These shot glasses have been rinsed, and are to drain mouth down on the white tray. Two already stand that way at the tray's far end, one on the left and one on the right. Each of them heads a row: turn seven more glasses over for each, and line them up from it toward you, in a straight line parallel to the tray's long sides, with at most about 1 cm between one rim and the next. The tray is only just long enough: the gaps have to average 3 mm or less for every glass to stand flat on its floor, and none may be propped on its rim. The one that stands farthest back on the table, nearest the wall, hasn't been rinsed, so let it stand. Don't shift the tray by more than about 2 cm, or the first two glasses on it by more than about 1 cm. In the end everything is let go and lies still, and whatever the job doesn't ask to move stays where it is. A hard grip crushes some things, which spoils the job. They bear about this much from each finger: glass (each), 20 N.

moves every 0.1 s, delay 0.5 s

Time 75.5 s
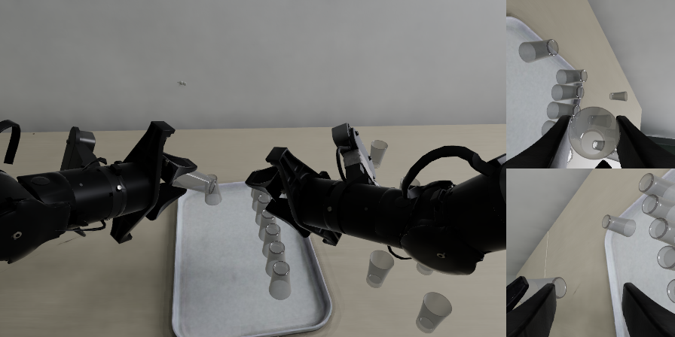C539 R497576337431538562543590493050 L480576338551543575541412522032

R493498501494505512500 L510504495498500489500
R495498501496504509500 L508504495498500492500
R495498500496504509495 L507504496498500492500
R496498500495505509495 L508505496498499491500
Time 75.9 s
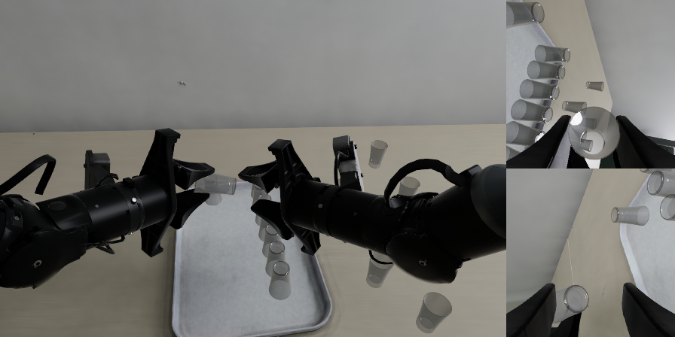C539 R495575338429531563525595481050 L486577336558533575523406524032

R495499500494505510494 L509505496498499490500
R497500500495504508494 L507504496498499492500
R498500499497503505494 L504503496498500496500
R499500499499502502494 L501503497
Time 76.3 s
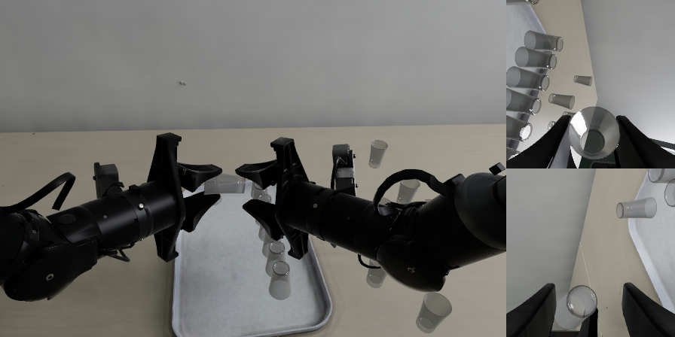C539 R494574339429527565513596475048 L489577336561528575512404525032

L501504497
R500502499 L501504497
R501502499 L500504497
R501502499 L501503497
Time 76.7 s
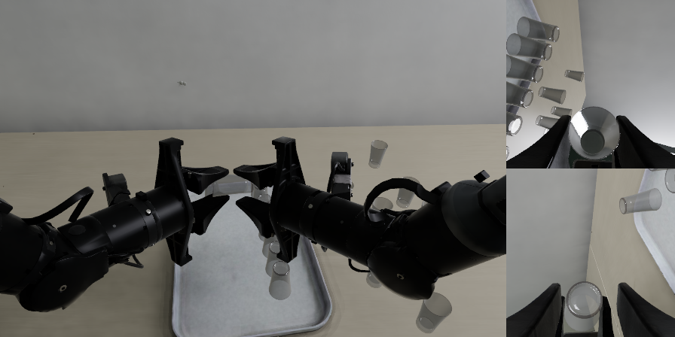C539 R493574340429523567502595469040 L491577336562523575503404527032

R501501499 L501502497
R500501499 L500502498
hold
hold
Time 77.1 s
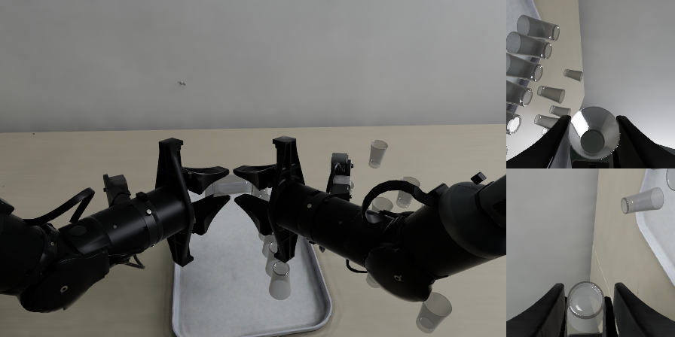C539 R493574340430523568501595469036 L491577336562523575503404527032

hold
hold
R501500498500499500495
R502500497500499500495
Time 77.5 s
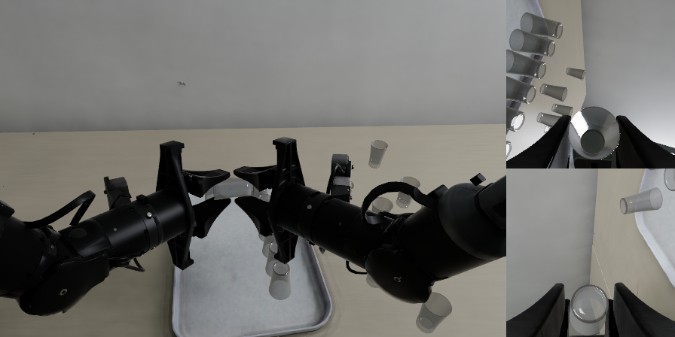C539 R493574340430523568501595469036 L491578335562524574503404528032

R502500496500499500494
R501498497501500500494
R501498498501500500494
R501498498500500500494 L500498501
R501498499500499500495 L500498501
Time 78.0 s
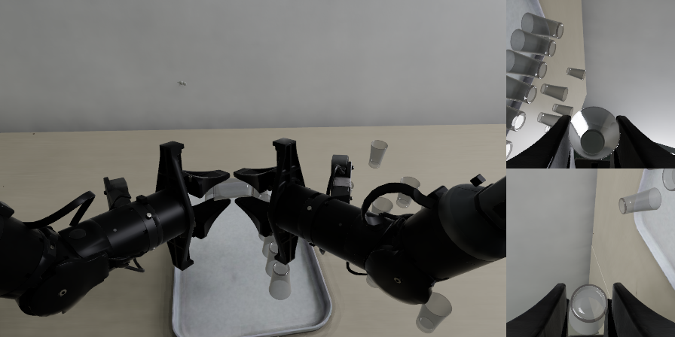C539 R493575339430524568502595469032 L491578335562524574503404528032

L500498501
R509497497502499496500 L488495500501497500514
R517495495505499491500 L476492500501495500514
R523495490507498487507 L464490498501492500507
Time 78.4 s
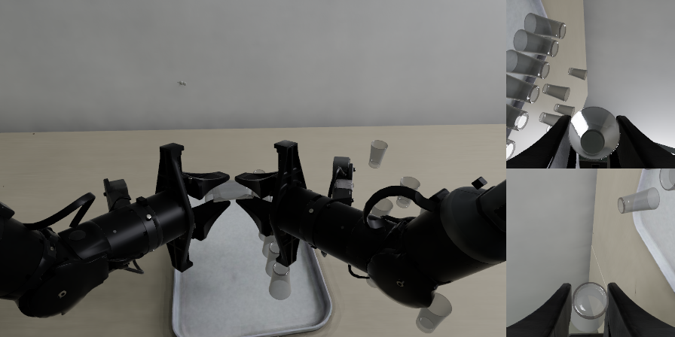C539 R493574339430523568502595469025 L491578335562524574504404528032

R524495486509497484500 L457489497501491500500
R517497488507497488500 L468492497501493500500
R514500483508495486500 L469492496501493500500
R513503478509493483500 L467492494501492501500
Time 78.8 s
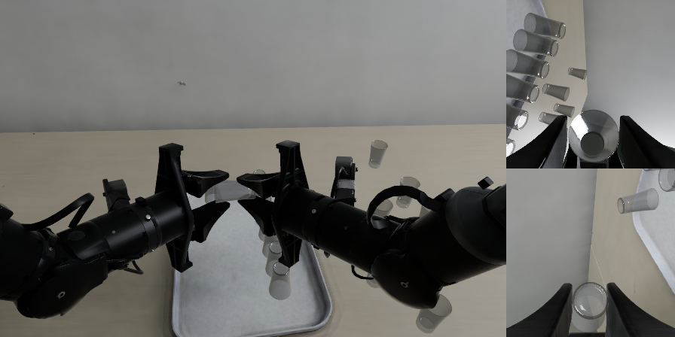C539 R495574338431524568505595471025 L489578335561524575503404528045

R511506474510491480500 L464491492501491501500
R509509473511490479500 L463493493501490501500
R506512475511490478500 L466495493500491501500
R504514476511490478500 L469497493500492501500
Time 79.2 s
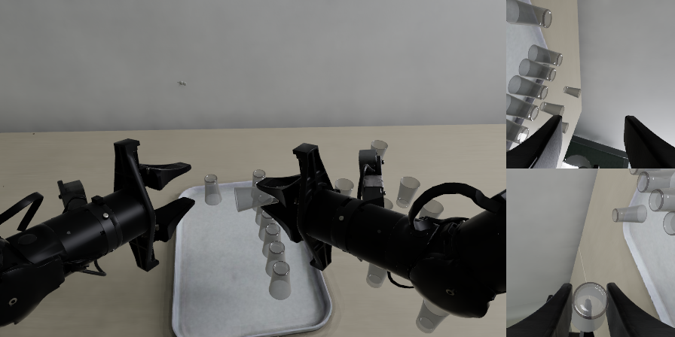C539 R501573332432529567520596479025 L477575334554524581500404528045

R502515480511490478500 L474498493499492501500
R501516483511490478500 L477499493499493501500
R501516487511491479500 L485501495499495501500
R501517489511492479500 L491503497499498502500
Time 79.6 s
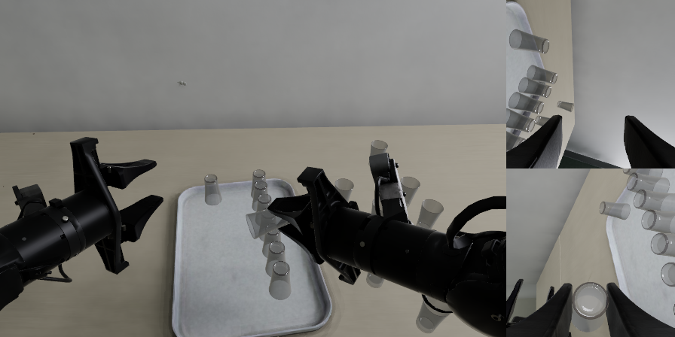C539 R504576323433537564542590492025 L466572333545522586496404527045

R502517491511492479500 L496503498
R502517493512492478500 L497502498
R502517495511492478500 L499502498
R501518497511492478500 L499502498
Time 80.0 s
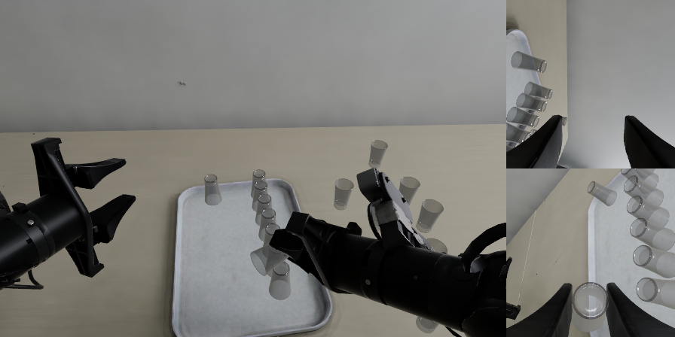C539 R503582315435546560563577509025 L459570331539521590493404526045

R501519498510493478500 L500503498
R501518500511493478500 L500502499
R500515502511492479500
R499512503511492480500
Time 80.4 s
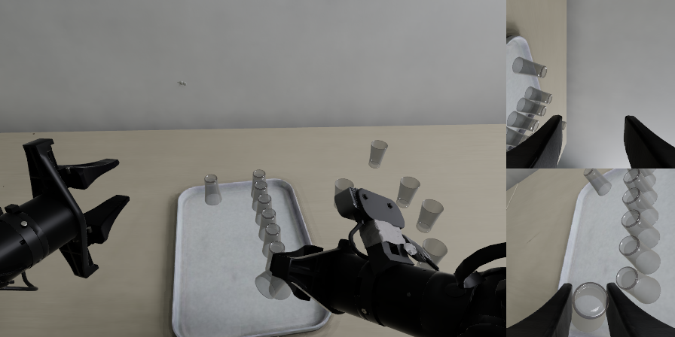C539 R503588311441553561578558526025 L458570331538521590493404526045

R497507503508494486500
R497506504507495487500
R497507504507495486500
R497506504506495488500
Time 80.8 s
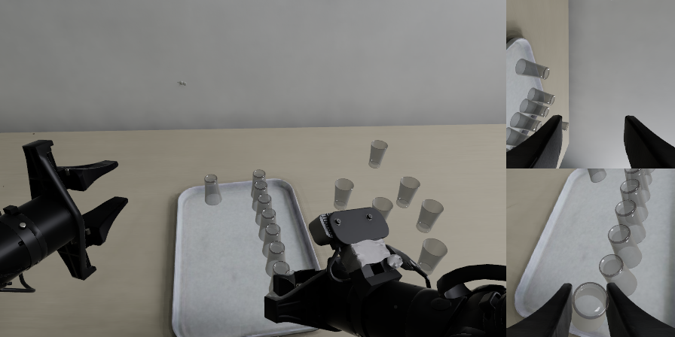C539 R504596308449560562586533539025 L458571331538523590494404527045

R498507503506495487500
R497507503507494486500
R497505503505495489500
R497502503502498495500
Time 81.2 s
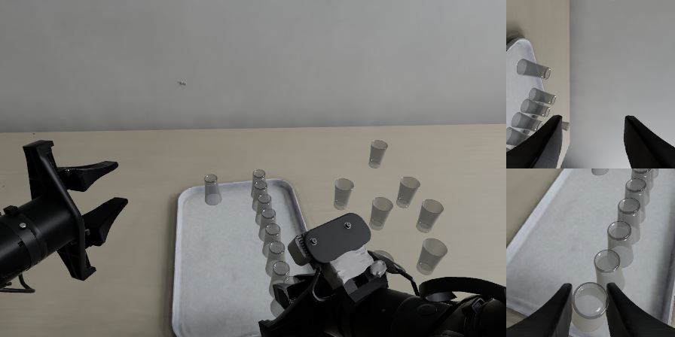C539 R504599308455562564586514548025 L458571331538523590495404527045

R496501503
R496500502
R496500502
R496500502
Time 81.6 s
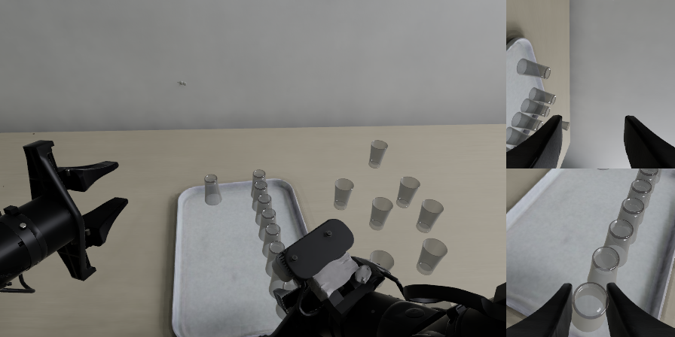C539 R505602308460564565584497555025 L458571331538523590495404527045

R496500502
R498500501
hold
hold
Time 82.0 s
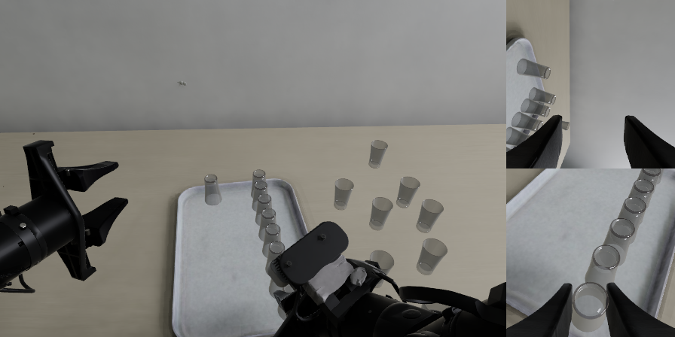C539 R505602308460565565583496555025 L458571331538523590495404527045

hold
R500505502
R499510503499500500500
R499509504
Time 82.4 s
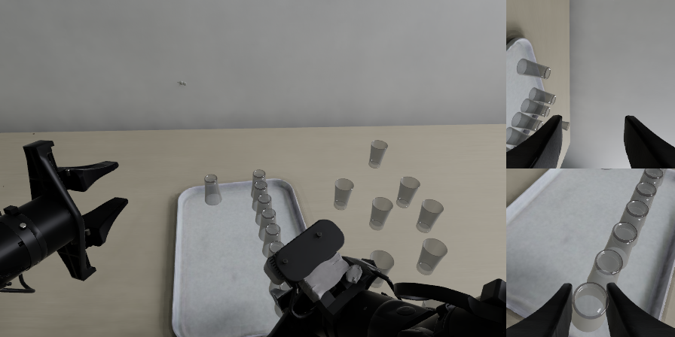C539 R504602309460564565583496555025 L458571331538523590495404527045

R499505505500499500500
R499500504
R500499503
hold
hold
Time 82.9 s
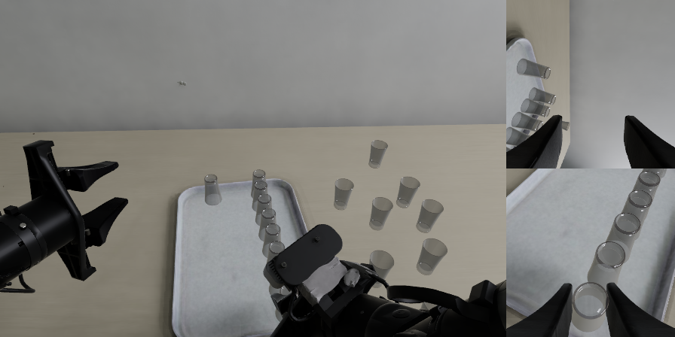C539 R504606308461567564583496555025 L458571331538523590495404527045

hold
hold
hold
hold
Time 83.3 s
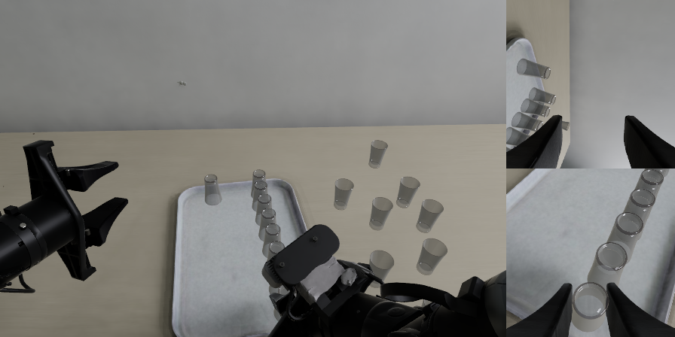C539 R504606309460566564583496555025 L458571331538523590495404527045

R500500500500501501516
R500500500500501501517
R506479493498499504509
R513459486496497507500
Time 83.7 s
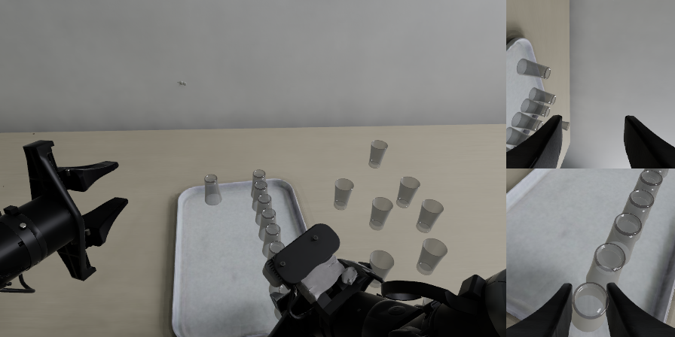C539 R504606309460566564583496556025 L458571331538523590495404527045

R529451483495499507500
R542456482494501505500
R548472484495504501505
R548484487496507499500
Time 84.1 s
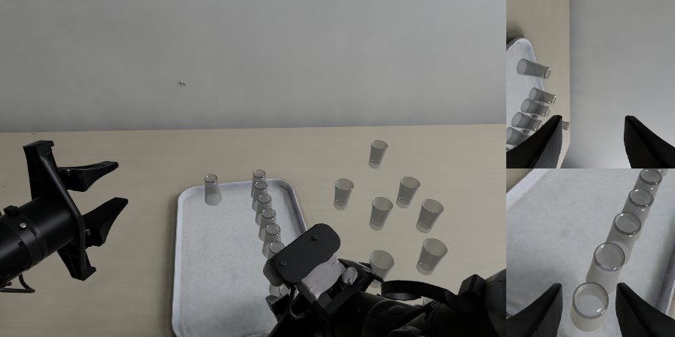C539 R504604309460566564583498555040 L458571331538523590495404527045

R546491489497507497500
R533495492497506498500
R533498493498507498500
R538499494499508498500
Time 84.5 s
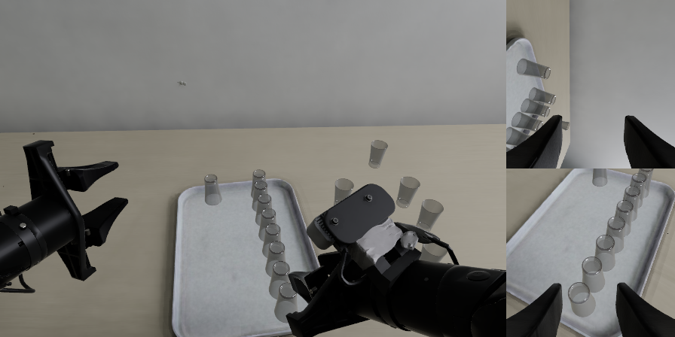C539 R514586306454564562584508554042 L458571331538523590495404527045

R543500494499510498500
R545506494498511497500
R543511494497512496500
R538513494497511496500
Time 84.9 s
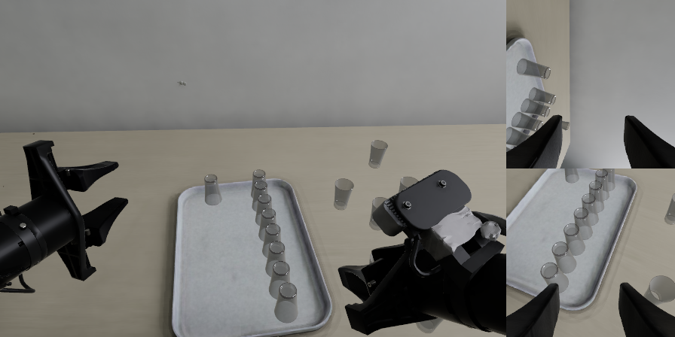C539 R526583304461566565589507546045 L458571331538523590495404527045

R525510495498507497500
R518513495497505498500
R514515495496504497500
R513517495495504498500
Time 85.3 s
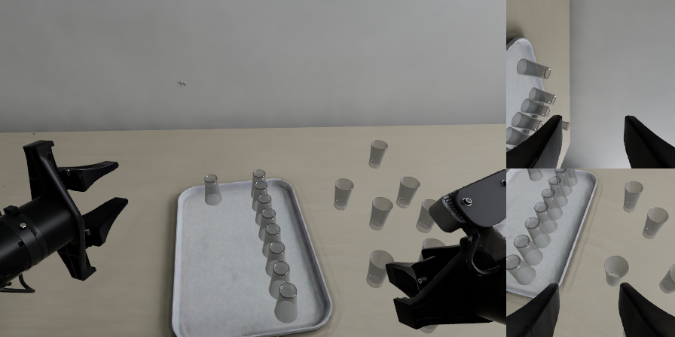C539 R540583304473567569594504533045 L458571331538523590495404527045

R511515496496504498500
R509514496496503498500
R508512497497503498500
R507511497497502498500
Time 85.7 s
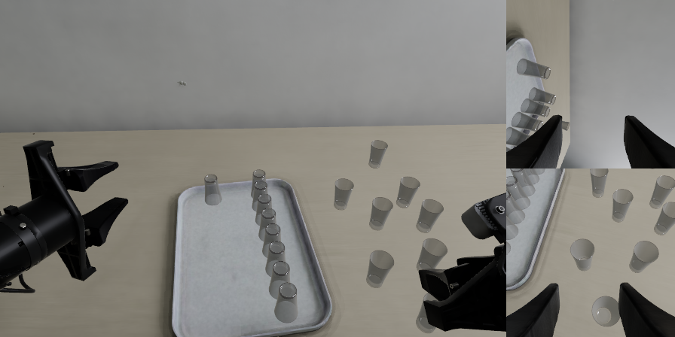C539 R548586304481569570597502525045 L458571331538523590495404527045

R507511497497502498500
R507510497497502499500
R506509497497502499500
R504507497
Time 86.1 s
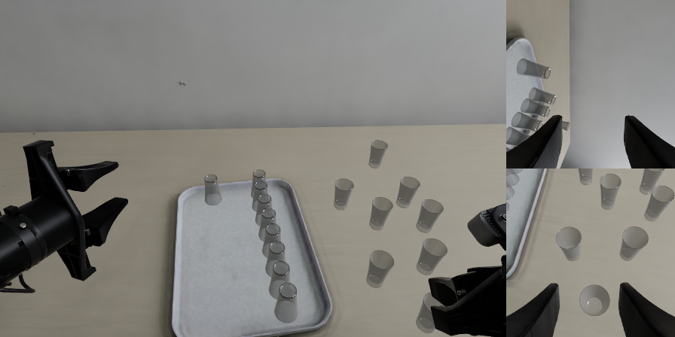C539 R551589303485572568598501521045 L458571331538523590495404527045

R502506497
R501505497
R500504497
R500504497
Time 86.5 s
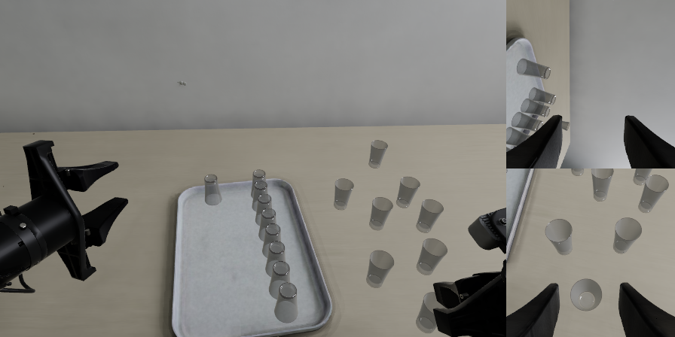C539 R553591303487574566598500519045 L458571331538523590495404527045

R500504497
R500503498
R500502499
hold
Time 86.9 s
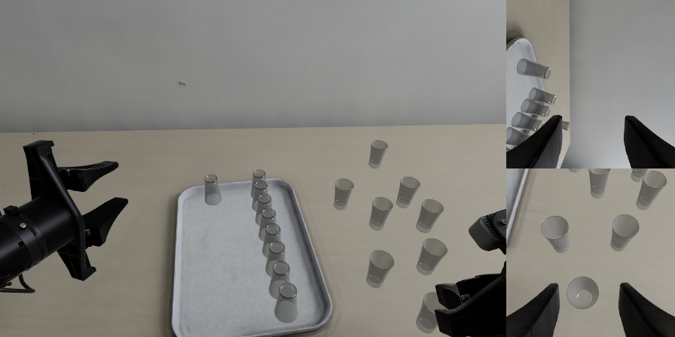C539 R553592303488574566598500519045 L458571331538523590495404527045

hold
hold
hold
R496511502
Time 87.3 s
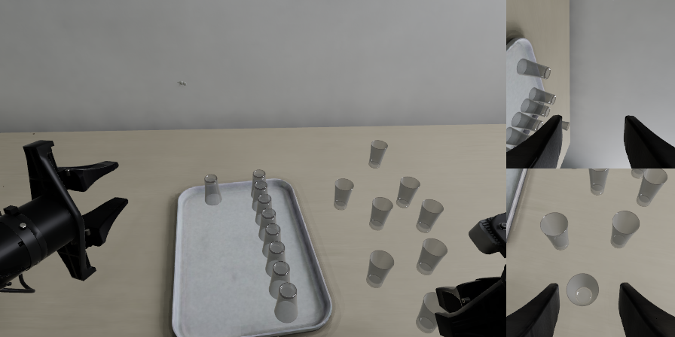C539 R554592303488575565598500518045 L458571331538523590495404527045

R492522505
R493526508501499500500
R495524510
R496519509502499501495
R496516508502498501495
R497511506502498501494
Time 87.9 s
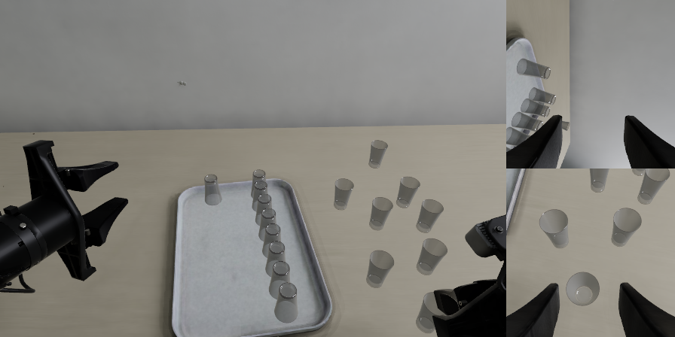C539 R553596303488576564598499519045 L458571331538523590495404527045

R498507505
R499503502
hold
hold
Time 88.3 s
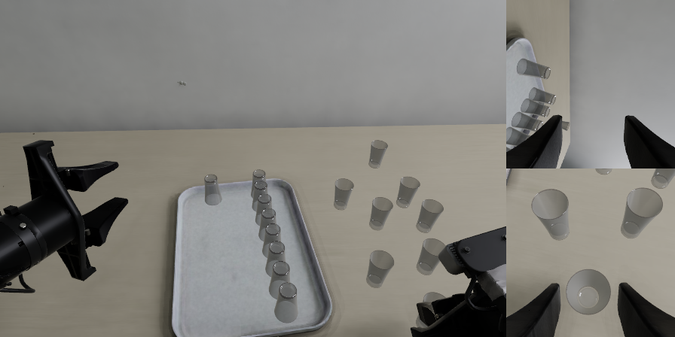C539 R551605305488576564598499519041 L458571331538523590495404527045

hold
R501501500500500500495
R501501500500500500495
R501500500500500500494
